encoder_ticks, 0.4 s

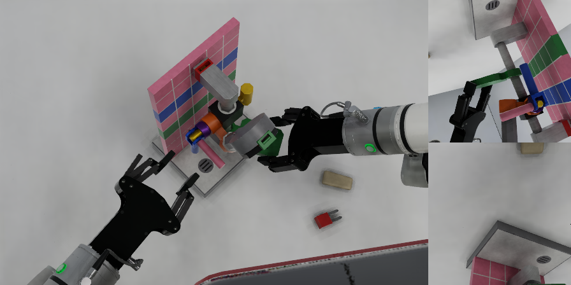R joints 20 90 -127 -85 76 37 134, 353 -75 129, 31 62 -72, -90 44 -1, 57. L joints 11 -91 143 96 -14 25 196, 291 70 238, 70 -69 -19, 71 62 33, 32. Camera 100 55 831, 35 -6 -93, -16 -99 0
2279,3078,602,1085,2915,2468,3574,57,2172,1014,3670,3139,1889,2330,4279,32

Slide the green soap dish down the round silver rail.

2285,3091,599,1103,2915,2462,3566,58,2172,1014,3670,3139,1889,2330,4279,33
